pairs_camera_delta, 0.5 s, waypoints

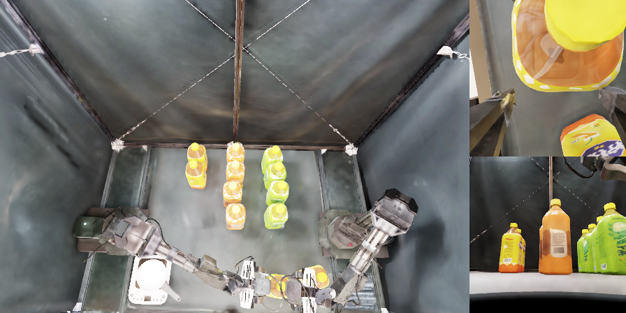R 204 489 1005, -49 32 81, 14 -89 44, 69. L 111 480 1026, 70 37 61, 10 -90 42, 69. Camera 1251, 2 -43 -90

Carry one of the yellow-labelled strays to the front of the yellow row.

R: position x=-2 y=+0 z=+17 rotation rx=+0.6 ry=+0.7 rz=+0.3 | L: position x=+5 y=+0 z=+12 rotation rx=+0.1 ry=-0.1 rz=-0.2
